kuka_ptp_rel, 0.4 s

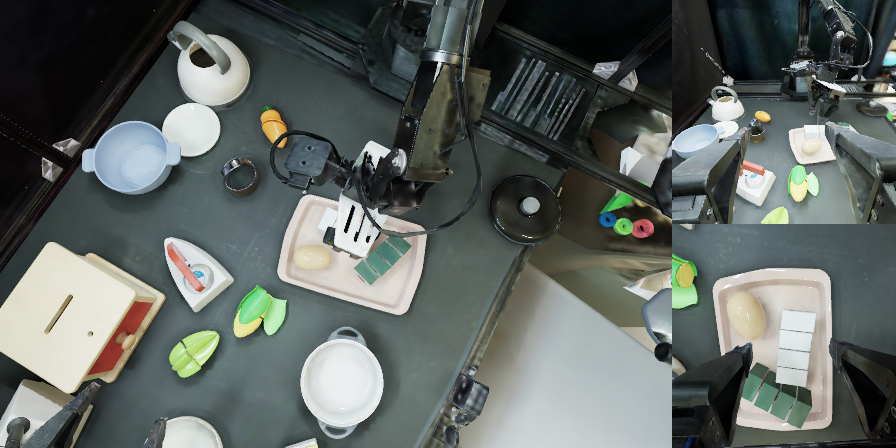R joints 17 0 32 -26 54 114, -31 -125 86, 32 20 -93, 18 -97 -15, 66. L joints 8 -52 74 5 -21 -4, 37 178 260, 10 -99 -2, -99 -10 1, 68. Camera -101 10 698, 11 -20 -97, -87 -49 0

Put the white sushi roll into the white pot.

R: PTP_REL {A1 0.10, A2 6.08, A3 -6.60, A4 5.92, A5 8.80, A6 -0.15}
R: GRIP(53.1)
